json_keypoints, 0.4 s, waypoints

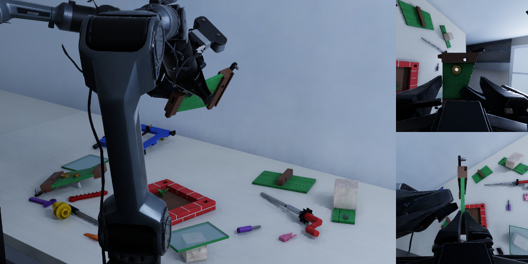R 335 -120 282, 66 33 -68, -12 -85 -52, 8. L 370 -91 287, 25 -84 -48, -5 -51 86, 88. Camera -577 -894 577, 73 61 -31, 64 -77 0
{"right": {"points": [256.2, -158.7, 363.9, 336.6, -107.8, 289.4, 333.3, -131.4, 275.0]}, "left": {"points": [340.0, 9.9, 344.6, 367.1, -118.3, 332.9, 372.1, -63.5, 240.3]}}

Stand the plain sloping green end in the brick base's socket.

{"right": {"points": [274.1, -77.9, 312.0, 343.7, -47.7, 218.5, 340.4, -66.4, 212.1]}, "left": {"points": [310.6, 135.4, 365.9, 362.7, 20.4, 329.3, 377.6, 99.9, 258.5]}}
